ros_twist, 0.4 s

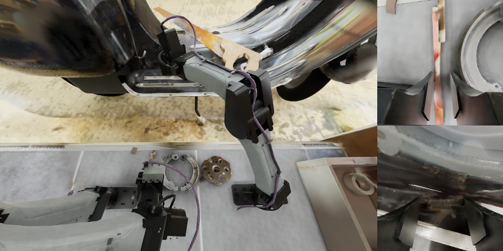R 566 53 116, 84 18 -51, 24 -97 6, 71. L 57 131 22, 69 16 -71, 0 -97 -22, 28. Camera 53 -4 549, 41 -2 -91, -2 -100 2

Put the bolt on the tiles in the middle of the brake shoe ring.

right_twist: {linear: {x: -0.035, y: -0.008, z: 0.060}, angular: {x: 0.00, y: 0.00, z: 0.00}}
right_gripper: {position: 0.030}
left_twist: {linear: {x: 0.044, y: 0.027, z: 0.120}, angular: {x: 0.00, y: 0.01, z: -0.26}}
left_gripper: {position: 0.028}
